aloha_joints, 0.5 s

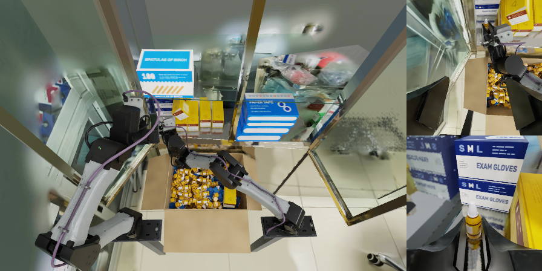R joints 55 171 131 51 36 -7, 499 218 65, 94 31 16, 31 -95 1, 22. L joints -21 59 74 -51 -18 -11, 277 250 308, 83 0 -56, -1 -100 -2, 87. Camera -176 44 958, 55 -2 -83, -2 -100 0
[-0.371, 1.034, 1.298, -0.884, -0.306, -0.187, 1.00, 0.956, 2.986, 2.290, 0.898, 0.627, -0.128, 0.25]

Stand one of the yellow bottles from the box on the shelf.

[-0.371, 1.034, 1.298, -0.884, -0.306, -0.187, 1.00, 0.956, 2.986, 2.290, 0.899, 0.627, -0.128, 0.37]
